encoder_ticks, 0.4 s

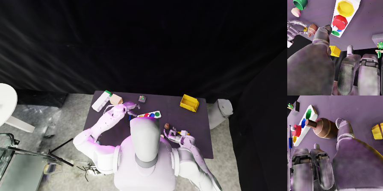R joints -27 -42 91 111 92 -50 -16, 316 -205 55, 94 23 -26, 24 -97 1, 71, tips -53 -56 200, -52 -141 201, -25 -78 97, -4 -80 91, 14 -85 82. L joints 45 -52 37 104 -108 22 -7, 434 96 134, -9 -38 -92, 97 -24 0, 61, tips -49 68 196, -50 141 196, -22 83 95, -3 85 90, 15 90 78. Camera -93 -1 1357, 50 3 -87, 4 -100 -1
1740,1574,3085,3314,3095,1482,1861,71,-53,-56,200,-52,-141,201,-25,-78,97,-4,-80,91,14,-85,82,2563,1458,2465,3237,817,2303,1969,61,-49,68,196,-50,141,196,-22,83,95,-3,85,90,15,90,78

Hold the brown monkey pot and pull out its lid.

1848,1643,3031,3224,3030,1451,1849,74,-53,-57,200,-52,-141,201,-25,-78,97,-4,-80,91,14,-85,82,2563,1458,2465,3237,817,2303,1969,64,-49,69,196,-49,140,196,-22,83,95,-3,85,90,15,90,78
